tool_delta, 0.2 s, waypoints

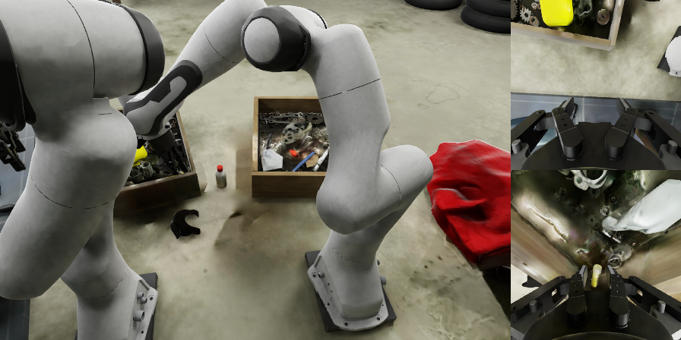R -246 708 705, 31 94 -12, 29 2 96, 32. L -595 521 568, -1 100 0, 47 1 -88, 70. Camera 794, 0 71 71, 100 0 0

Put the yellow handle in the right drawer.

R501500497501499500468 L500500500500500500499
